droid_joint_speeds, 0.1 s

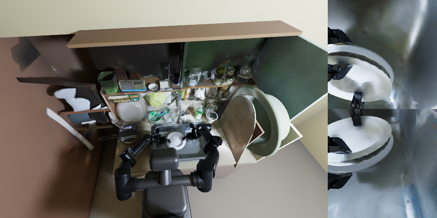R joints -54 -35 61 -43 -76 72 27, 458 -249 50, -2 60 -80, 0 -80 -60, 40. L joints -40 14 -55 -60 118 46 36, 445 -69 50, 8 -60 -79, 11 -78 61, 39. Camera -126 0 1343, 63 -3 -78, -7 -100 -1

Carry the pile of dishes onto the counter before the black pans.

[0.27, -0.26, -0.41, -0.59, -0.59, 0.20, -0.81, 0.69, 0.20, 0.25, 0.13, -0.55, 0.21, -0.06, 0.34, 0.70]
